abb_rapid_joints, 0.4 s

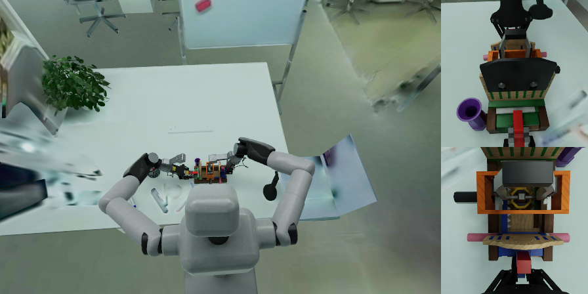R joints 83 33 -108 -82 40 37 45, 441 -71 49, -1 26 -96, 100 -3 -1, 10. L joints -63 46 95 -64 -42 -11 -57, 446 146 26, -2 -72 -69, -100 4 0, 30. Camera -170 4 1345, 51 -3 -86, -6 -100 0
T_ROB_R: MoveAbsJ [82.6,32.8,-107.9,-81.9,39.9,36.8,45.3], vmax, fine, tool0;
T_ROB_R: g_MoveTo 9.9;
T_ROB_L: MoveAbsJ [-63.1,46.2,95.3,-64.0,-41.7,-10.9,-57.1], vmax, fine, tool0;
T_ROB_L: g_MoveTo 29.7;

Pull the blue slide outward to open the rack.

T_ROB_R: MoveAbsJ [82.3,32.5,-107.7,-81.9,40.0,37.1,44.7], vmax, fine, tool0;
T_ROB_R: g_MoveTo 32.1;
T_ROB_L: MoveAbsJ [-63.1,46.3,95.2,-63.3,-41.6,-10.9,-57.5], vmax, fine, tool0;
T_ROB_L: g_MoveTo 51.8;
